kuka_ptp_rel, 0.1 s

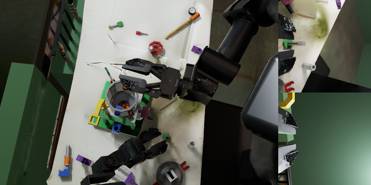R joints 164 -134 -118 -139 -30 8 -74, 426 -98 284, 100 -1 0, -1 -100 0, 23. L joints -60 39 -96 -77 31 -25 -72, 270 33 65, -60 -60 -52, -71 71 0, 22. Camera 304 198 1105, 8 -29 -96, -97 -26 0

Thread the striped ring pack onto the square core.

R: PTP_REL {A1 -0.98, A2 0.04, A3 0.99, A4 0.26, A5 -0.20, A6 -0.33, A7 -0.41}
R: GRIP(23.3)
L: PTP_REL {A1 -2.30, A2 2.75, A3 -0.32, A4 -6.53, A5 -0.93, A6 4.17, A7 1.15}
L: GRIP(23.4)
